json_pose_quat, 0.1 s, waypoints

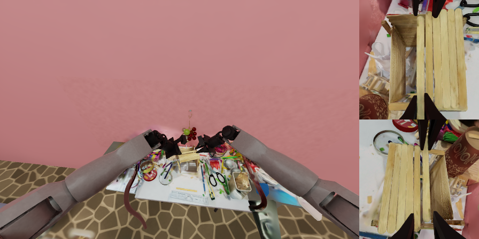R 599 -42 147, 2 72 -69, 95 21 24, 20. L 584 62 141, 18 -58 -80, -98 -20 -7, 8. Base. Camera 157 58 755, 76 0 -65, 1 -100 0
{"right": {"position": [0.599, -0.042, 0.147], "rotation": [0.222, -0.542, -0.744, -0.321], "gripper": 0.020}, "left": {"position": [0.584, 0.062, 0.141], "rotation": [0.174, 0.727, -0.607, 0.268], "gripper": 0.008}, "base": [0.000, 0.000, 0.000]}

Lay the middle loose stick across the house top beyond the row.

{"right": {"position": [0.603, -0.056, 0.152], "rotation": [0.220, -0.542, -0.742, -0.326]}, "left": {"position": [0.589, 0.066, 0.141], "rotation": [0.188, 0.729, -0.604, 0.261], "gripper": 0.005}}
